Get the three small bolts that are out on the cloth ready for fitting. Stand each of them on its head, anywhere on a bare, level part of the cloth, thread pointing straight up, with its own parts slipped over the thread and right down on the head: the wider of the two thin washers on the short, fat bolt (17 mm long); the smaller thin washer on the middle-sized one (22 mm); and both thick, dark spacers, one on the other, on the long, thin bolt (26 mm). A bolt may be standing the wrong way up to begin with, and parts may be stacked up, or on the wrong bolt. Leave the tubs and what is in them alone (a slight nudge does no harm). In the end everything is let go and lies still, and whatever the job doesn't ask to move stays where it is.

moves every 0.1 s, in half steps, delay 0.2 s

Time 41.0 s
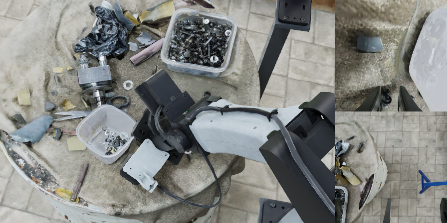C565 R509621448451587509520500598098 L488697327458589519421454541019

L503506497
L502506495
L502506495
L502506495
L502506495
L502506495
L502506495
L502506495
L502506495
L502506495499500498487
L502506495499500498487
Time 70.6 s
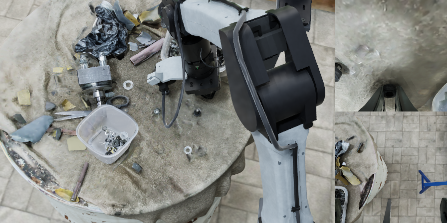C565 R509621448451587509520500598098 L522698355524597490500510600014

L483368523516504505500
L479344520519506506500
L467364497520516502500
L457396474521528499500
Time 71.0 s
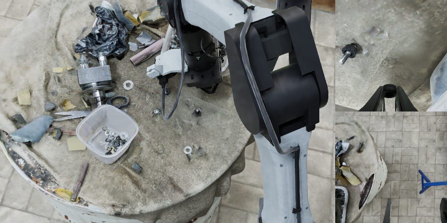C565 R509621448451587509520500598098 L522685355525596488501512599014

L457432466516528497500
L464480470513526495500
L476510479514524497500
L482526472509522497500
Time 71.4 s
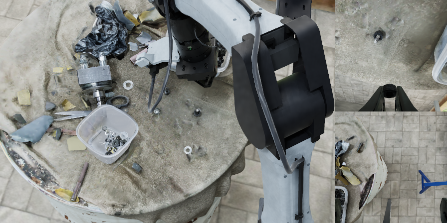C565 R509621448451587509520500598098 L517676349527596488511509599014

L488528470507518496500
L487514479508514497500
L489510487506508498500
L491510492506506500500
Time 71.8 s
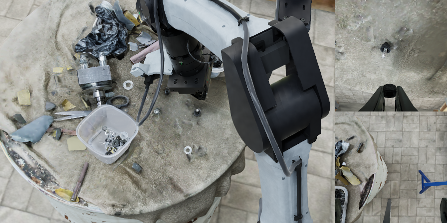C565 R509621448451587509520500598098 L516683346529595487520508598014

L494512494
L495512491
L493510492502500499500
L494508494
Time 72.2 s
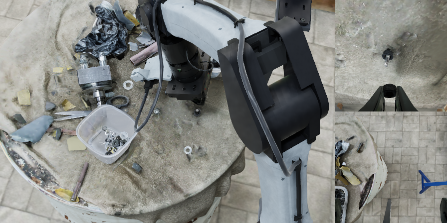C565 R509621448451587509520500598098 L516686345528595487522506597014

L494510494
L494514494
L494508494
L494504494
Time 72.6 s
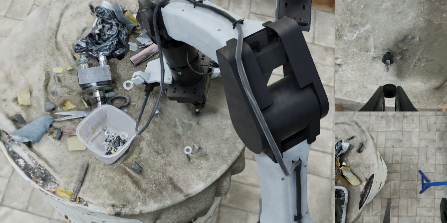C565 R509621448451587509520500598098 L516688345528595487523506597014

L494502494
L492502494
L492500496
L492500496
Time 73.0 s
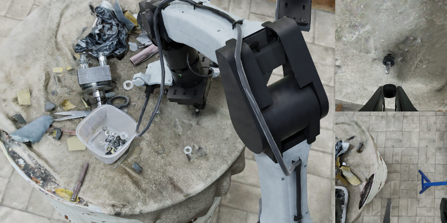C565 R509621448451587509520500598098 L516689344528595487523506597014

L492500496
L497500497
hold
hold
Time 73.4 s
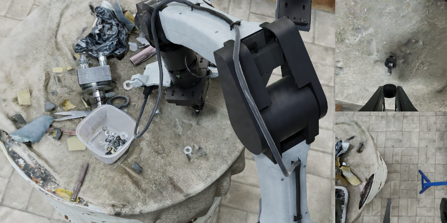C565 R509621448451587509520500598098 L515689344529595488522506597014

hold
hold
L499504503
L495510504
L496510501
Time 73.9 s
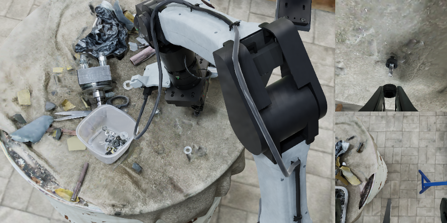C565 R509621448451587509520500598098 L515689344529595488522505597014

L499510498
L501512496
L501512497
L501510497
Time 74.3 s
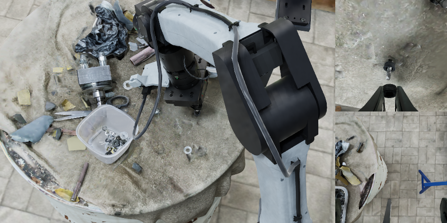C565 R509621448451587509520500598098 L515690344528595489522504597014

L501508497
L501508497
L501508497
L501508497
L501508497
L501508497
L499504498
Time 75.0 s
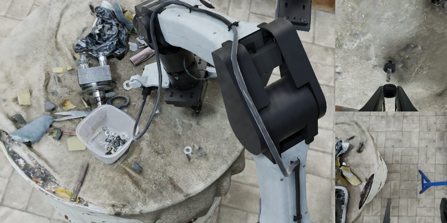C565 R509621448451587509520500598098 L515690344528595489522505597014

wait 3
L500502500
L500502500497500499500
hold
hold
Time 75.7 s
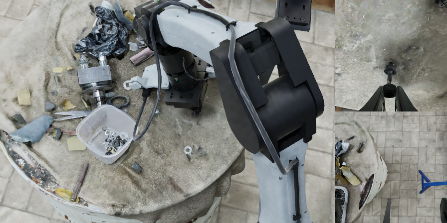C565 R509621448451587509520500598098 L515691344529595488522506597014

L497496503
L498496505
L498496505
L497496503
L497496503
L498496505
L498496505
L497496503
hold
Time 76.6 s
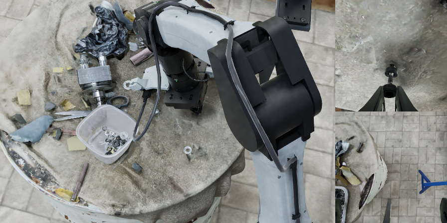C565 R509621448451587509520500598098 L515692344529595487522506597014

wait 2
L502502499
L501508497497500499500
L503510497
L502514495495500498500
L502512495
L503510497
L501506497
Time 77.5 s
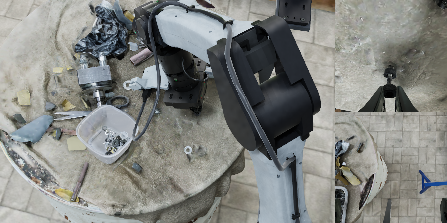C565 R509621448451587509520500598098 L515692344530595487522507597014

L501506497
L501506497
L501506497
L501506497
L501506497
L501506497
L501506497
L501506497
L501506497
L501506497
L501506497
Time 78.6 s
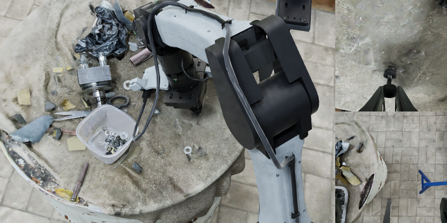C565 R509621448451587509520500598098 L515692344530594487522506597014

L501504497
L501504496
L496484512506500504500
L489464529513500508500
L490458531517500511500
L489452529518500511500
L492454520516500509500
L492450520516500509500
L493452511511500509500
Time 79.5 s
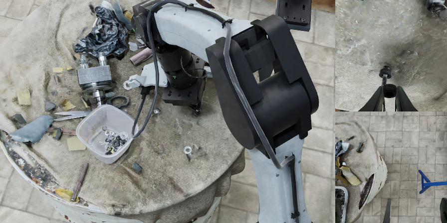C565 R509621448451587509520500598098 L514691346530595488522505597014

L495456504508500506500
L497462499506500504500
L500466500508500504500
L502472499508500504500
L502476495506500504500
L506478492503500503500
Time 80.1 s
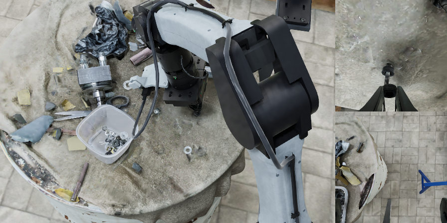C565 R509621448451587509520500598098 L515691345530594487522506597014

L506480492
L504482494
L504484494505500502500
L502482495506500504500
L502480495506500504500
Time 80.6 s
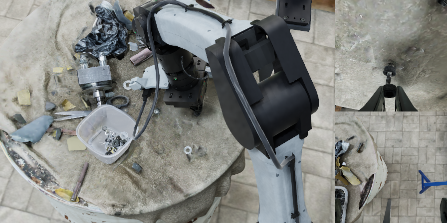C565 R509621448451587509520500598098 L515692344531594486522507597014

L501478497506500504500
L502478499506500504500
L502478499506500504500
L500478500506500504500
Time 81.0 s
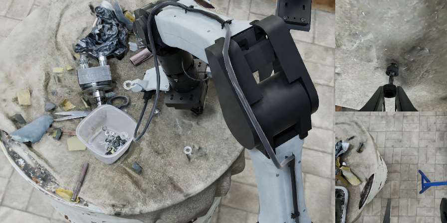C565 R509621448451587509520500598098 L516692343531594485522508597014

L499480503506500504500
L499488503
L500496500
hold
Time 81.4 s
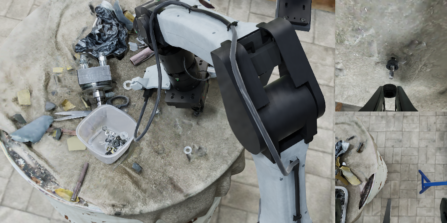C565 R509621448451587509520500598098 L516689343530595488522505597014

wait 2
L496498512503500501500
L491496522505500502500
L487496530508500504500
L487494530508500504500
L491500522
L498506511502500499500
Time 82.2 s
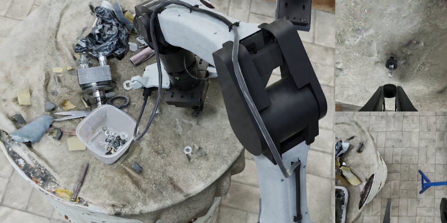C565 R509621448451587509520500598098 L515689344529595489522504597014

L501510504
L504512499497500497500
L508516493494500496500
L508516491494500496500
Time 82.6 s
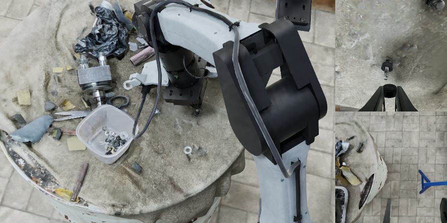C565 R509621448451587509520500598098 L515689345528596491522503598014

L508514493494500496500
L505512496
L504512499
L504512499
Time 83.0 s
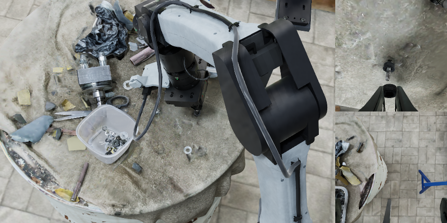C565 R509621448451587509520500598098 L515690344528595490522504598014

L504512499
L504510499
L504510499
L504510499
L503508501
L503504501
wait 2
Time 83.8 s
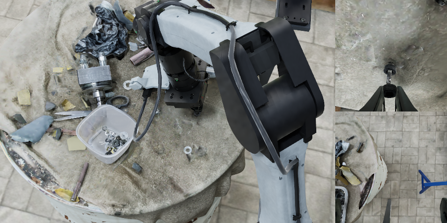C565 R509621448451587509520500598098 L515691344529595488522505597014

hold
L502504499
L501510497497500499500
L502512495495500498500
L502514495495500498500
L501508497
hold
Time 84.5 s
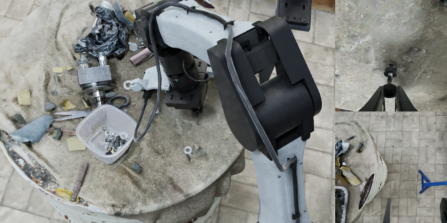C565 R509621448451587509520500598098 L516693344530594486522507597014

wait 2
L498506501
L496510499
L496514499
L497516499
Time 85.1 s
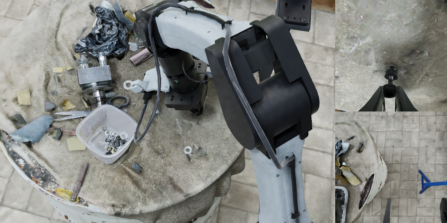C565 R509621448451587509520500598098 L515694344530594486522507597014

L499512496
L500508494
L500506494
L500504494
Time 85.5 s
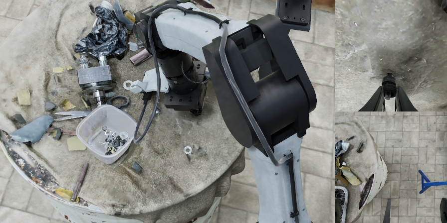C565 R509621448451587509520500598098 L515695344530594486522507597014

L500504494
L499504496
hold
hold
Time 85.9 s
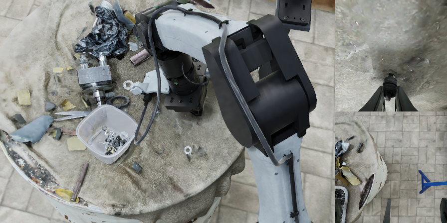C565 R509621448451587509520500598098 L516695344531594486522507597014

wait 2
L500500500500502500518
L500500500500502500518
L500500500500500500510
hold
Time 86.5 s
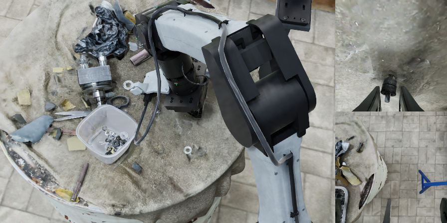C565 R509621448451587509520500598098 L516696344531594486522507597031

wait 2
L500488500503500501500
L500476500
L500464500508502504500
L497452503510502505500
L496442495513508508500
L492436490517514511500
L486448473519524517500
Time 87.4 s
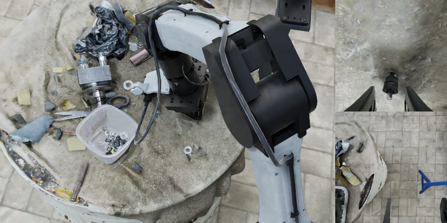C565 R509621448451587509520500598098 L516694343530594487523507597031

L481464458519532519500
L475478447518536521500
L470482445519540523500
L472486442517542526500
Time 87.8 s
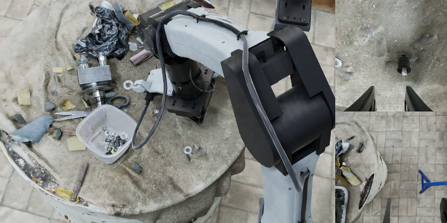C565 R509621448451587509520500598098 L515690336522597491537500593031

L470488445515542526500
L476486462511532519500
L478490467509530520500
L478494474511530519500
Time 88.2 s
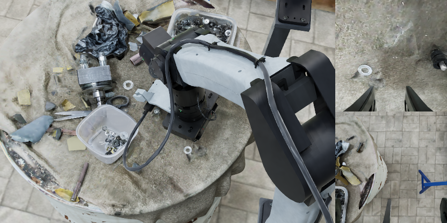C565 R509621448451587509520500598098 L513691328513599494552499586031

L482494472508528518500
L481496483507520514500
L485498493506512511500
L486500496505506509500
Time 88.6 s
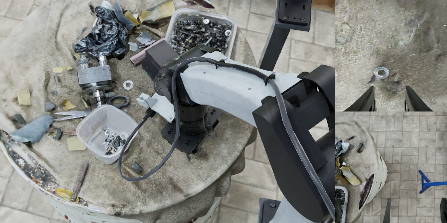C565 R509621448451587509520500598098 L512694325506600496563499578031

L487500498505502509500
L489502499504502507500
L489502499502500506500
L489500498
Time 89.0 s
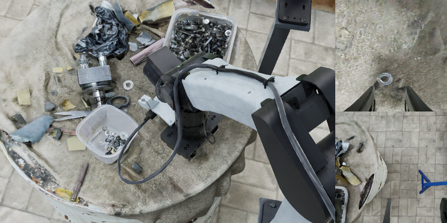C565 R509621448451587509520500598098 L511696324505600497565499576031

L490498497
L492498496
L492496496
L491496499
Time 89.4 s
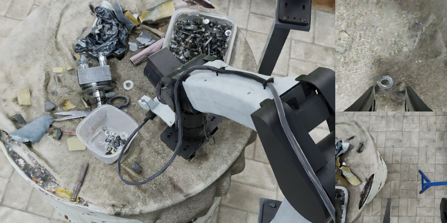C565 R509621448451587509520500598098 L511697324504600497565500576031

L491496499
L493496498
L494496500
L496496501
L498496501
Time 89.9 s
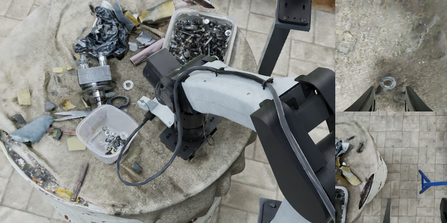C565 R509621448451587509520500598098 L510697324503600497565501576031

L499496503
L499496503
L499496503
L499496503
L499496503
L499496503
L499496503
L499496503
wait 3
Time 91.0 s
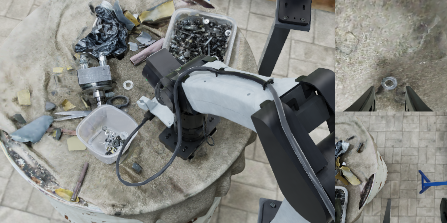C565 R509621448451587509520500598098 L510696324503600497565501576031

hold
L498506501
L498512501
L497514499
L502518495
L506524492
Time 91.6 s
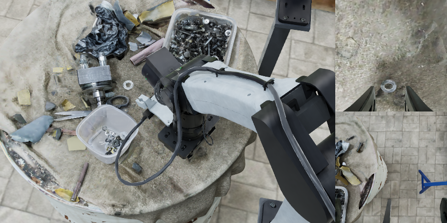C565 R509621448451587509520500598098 L509696325501600499565500576031

L507526489
L510524486494500496500
L510522486494500496500
L510520486494500494500
